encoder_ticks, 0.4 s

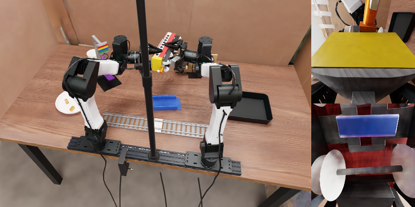R joints 13 99 64 33 -67 -92, 392 0 299, 17 99 0, 0 0 100, 68. L joints -12 88 51 35 69 91, 341 24 299, 17 -99 0, 0 0 -100, 68. Camera -472 -96 919, 65 11 -75, 17 -99 0
2196,3175,2772,2423,1287,999,68,1914,3048,2633,2451,2837,3087,68

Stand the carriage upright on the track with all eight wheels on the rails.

2195,3175,2772,2423,1289,998,33,1914,3051,2633,2459,2836,3083,27
